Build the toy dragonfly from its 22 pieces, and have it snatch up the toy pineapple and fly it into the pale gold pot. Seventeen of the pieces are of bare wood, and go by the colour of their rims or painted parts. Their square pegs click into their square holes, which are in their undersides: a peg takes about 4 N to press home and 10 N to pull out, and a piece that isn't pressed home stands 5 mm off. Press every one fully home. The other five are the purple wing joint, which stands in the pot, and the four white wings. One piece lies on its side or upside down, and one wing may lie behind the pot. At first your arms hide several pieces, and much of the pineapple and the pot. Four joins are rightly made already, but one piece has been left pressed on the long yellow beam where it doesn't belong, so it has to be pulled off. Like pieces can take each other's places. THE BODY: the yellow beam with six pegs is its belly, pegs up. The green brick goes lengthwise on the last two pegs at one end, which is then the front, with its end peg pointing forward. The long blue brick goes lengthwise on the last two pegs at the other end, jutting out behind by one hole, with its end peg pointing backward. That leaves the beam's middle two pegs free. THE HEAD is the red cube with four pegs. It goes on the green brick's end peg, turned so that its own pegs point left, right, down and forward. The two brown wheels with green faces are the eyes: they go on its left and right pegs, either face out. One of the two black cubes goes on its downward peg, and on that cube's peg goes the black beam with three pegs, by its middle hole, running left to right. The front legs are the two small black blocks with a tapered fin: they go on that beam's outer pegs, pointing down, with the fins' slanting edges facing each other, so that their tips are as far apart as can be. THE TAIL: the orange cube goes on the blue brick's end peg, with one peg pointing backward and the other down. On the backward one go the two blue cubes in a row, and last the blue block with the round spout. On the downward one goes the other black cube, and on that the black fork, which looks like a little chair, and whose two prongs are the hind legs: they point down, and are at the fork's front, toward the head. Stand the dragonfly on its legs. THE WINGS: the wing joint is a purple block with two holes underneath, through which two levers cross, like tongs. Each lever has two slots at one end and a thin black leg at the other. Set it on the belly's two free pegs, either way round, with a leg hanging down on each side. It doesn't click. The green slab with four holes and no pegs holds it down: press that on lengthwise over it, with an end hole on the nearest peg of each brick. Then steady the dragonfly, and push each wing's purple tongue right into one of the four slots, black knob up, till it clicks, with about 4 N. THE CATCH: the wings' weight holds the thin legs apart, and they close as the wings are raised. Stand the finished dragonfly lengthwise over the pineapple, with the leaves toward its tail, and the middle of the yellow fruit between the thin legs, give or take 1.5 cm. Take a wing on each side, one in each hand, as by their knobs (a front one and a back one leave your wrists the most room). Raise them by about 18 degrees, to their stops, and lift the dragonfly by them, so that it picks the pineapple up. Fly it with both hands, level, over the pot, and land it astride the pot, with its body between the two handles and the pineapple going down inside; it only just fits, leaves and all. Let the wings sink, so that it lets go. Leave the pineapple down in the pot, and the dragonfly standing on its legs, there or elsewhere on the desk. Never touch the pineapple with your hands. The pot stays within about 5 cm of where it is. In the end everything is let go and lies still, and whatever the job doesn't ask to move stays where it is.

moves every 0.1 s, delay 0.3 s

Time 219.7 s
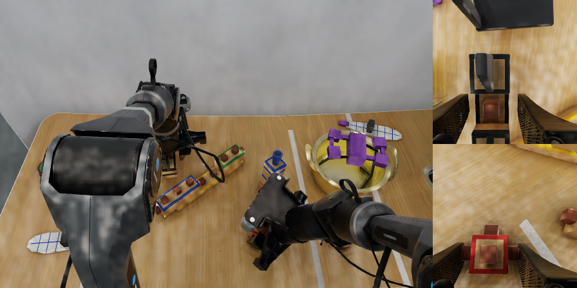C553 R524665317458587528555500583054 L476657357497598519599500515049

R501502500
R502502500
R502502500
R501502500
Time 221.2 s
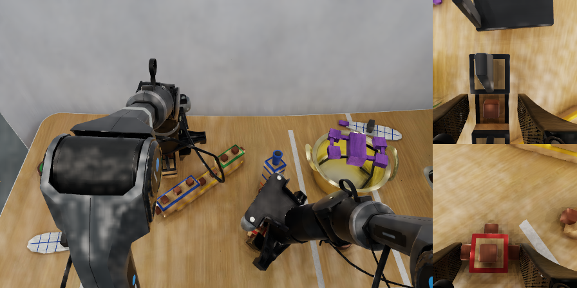C553 R524665317459587528556500583064 L476657357497598519599500515049

R501496503490501482500
R501496501486500478500
R502496499484501476500
R505496499486501476500
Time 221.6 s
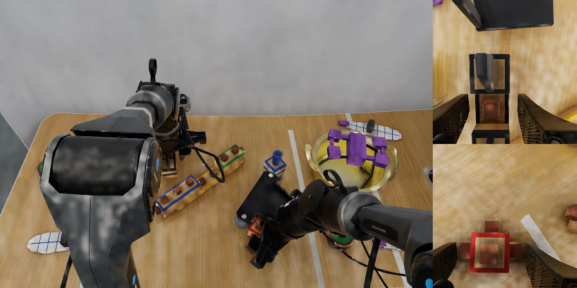C553 R525666317470593520555500583070 L476657357497598519599500515049

R504496498490500483500
R502496499494500489500
R500496499497500494500
R499496501
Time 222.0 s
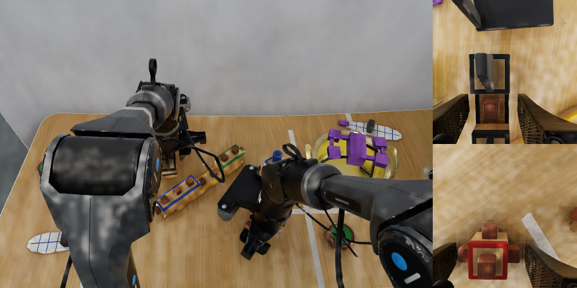C553 R525666317493600504555500583070 L476657357497598519599500515049

R499496501
R499495502
R498495502
R498496502
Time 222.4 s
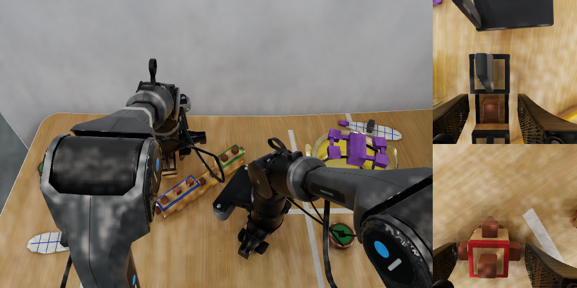C553 R526666316500600499556500583070 L476657357497598519599500515049

R499497501
R500498501
hold
hold
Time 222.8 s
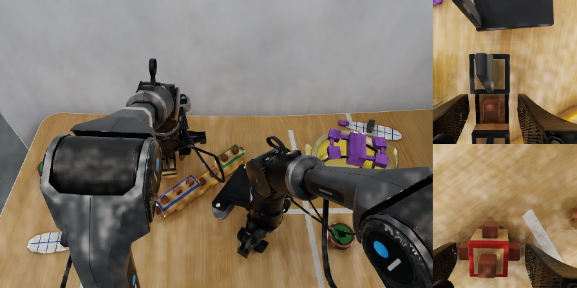C553 R526666316501600499555500583070 L476657357497598519599500515049

hold
hold
hold
hold
hold
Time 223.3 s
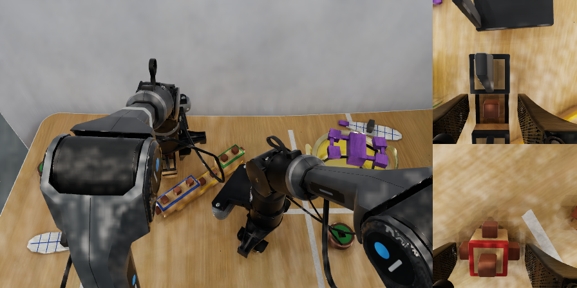C553 R526665317501600500555500583070 L476657357497598519599500515049

R499500500500501501500 L500501500498500500500
R499500501500502502500 L500502499496500499500
L500502499496500499500
L500503499497500499500
R499500500500501501471 L500505498497499499469
R499500500500501501471 L500505499498499500469
R500500500500501500485 L499505499498499500482
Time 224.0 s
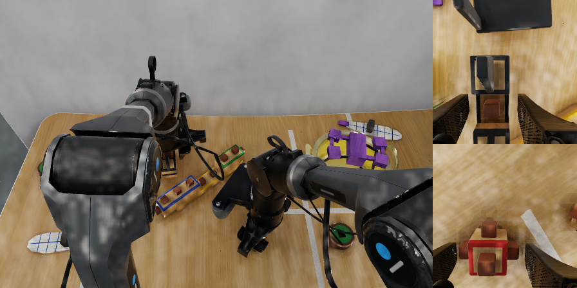C553 R526665317500600500556500583070 L476657358497598518599500514049

R500500500500501500488 L500504499498499500489
R500500500500500500488 L500504499498500500489
R500500500500500500488 L500504499499500500489
L500504499
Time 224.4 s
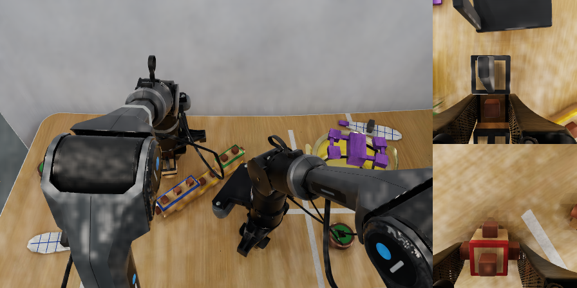C553 R525665317500600499556500583054 L476657358497598517599500514031

L500504499
L500503499
L500503499
L500503499
L500503499
L500503499
L500503499
L500503499
L500503499
L500503499
L500503499
L500503499
R500497501 L500498500
R500494501 L500494501
R499488501 L500488500
R499484500 L500482500
R501474502502501501490 L500472495501501498490
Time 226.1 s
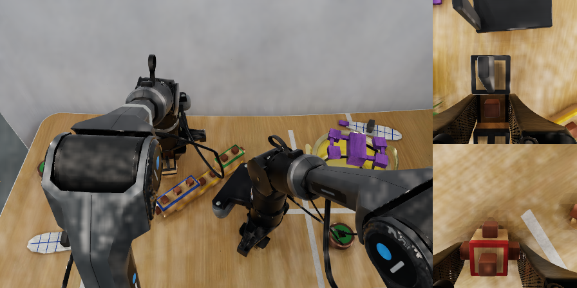C553 R525665317500600500557500583054 L476657358497599517599500514031

R503466503504502501490 L500463491502502495490
R508452506508504503490 L503451482506507488490
R512442507512506504490 L506443474510511483490
R520436510517509504490 L514440463515515478490
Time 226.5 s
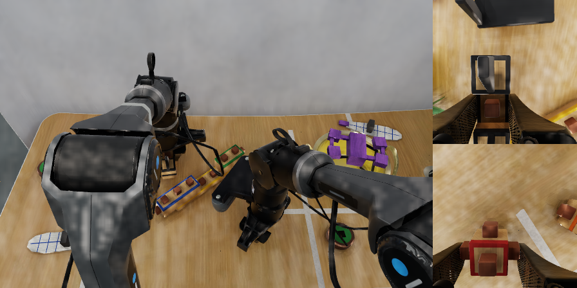C553 R525658318499600502557499582054 L476655356498599513599500514031

R526435513521512504490 L522441457519518475490
R536442525527513501490 L530443456526520475490
R542449537531514498490 L535446458531521476490
R547454550536512495490 L538448465538519480490
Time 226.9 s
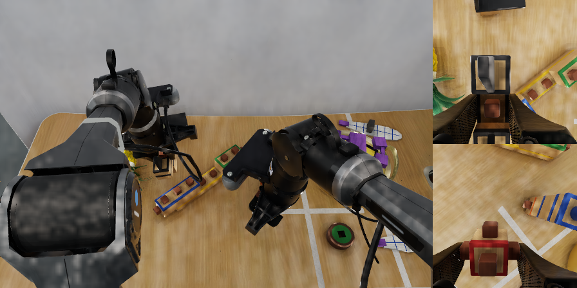C553 R529639321493598518564490577054 L477641347519596521598479504031

R548455561539511493490 L538449470542517483490
R547451561542507491490 L535453478541514488490
R545447557543504490490 L532457484539511492490
R537440547543498489490 L528466490530509495490
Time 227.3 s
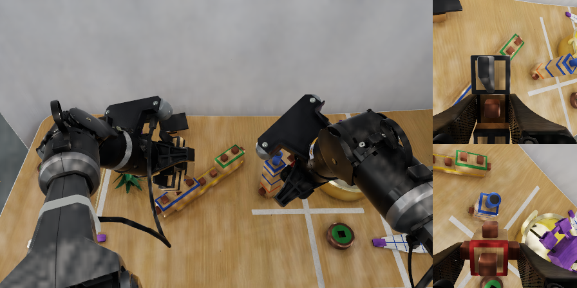C553 R542623332500587550574466558054 L486628333549577542587457477031

R529435539542494488490 L527473492522509496490
R515437526539488487490 L523481494513508497490
R503440516536483486490 L520487495508507497490
R488452504530478485490 L517489496506506498490
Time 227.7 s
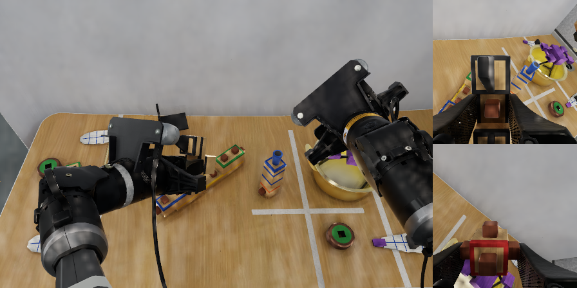C553 R558607349512555583571437531054 L494619328560553560580460455031

R476461495524474485490 L513489497505505499490
R463479485516469487490 L509489498505503500490
R455493477510467488490 L506489498505502500490
R449515474502466492490 L505489498505502500490
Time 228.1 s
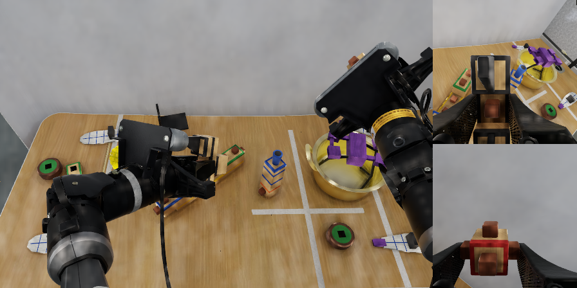C553 R561589355503517598556418513053 L499618327565548559576460449031

R446530474495466494490 L505489498505502500490
R444545480489468498490 L505489498505502500490
R444555486486470500490 L505490498504502500490
R444564490483474502490 L504493498502502500490
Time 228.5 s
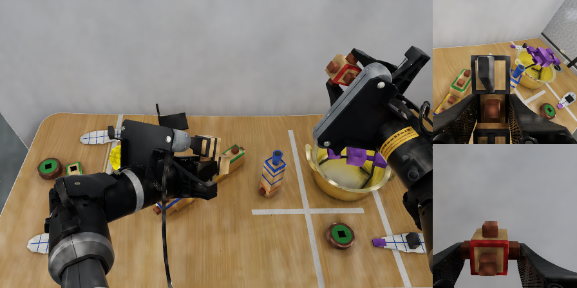C553 R549587349471508595540410519053 L499618327565547559576460448031

R443568491482476502490 L503495499
R445566487482478501490 L502496500
R448561483483479501490 L501498500
R457549483486483501490
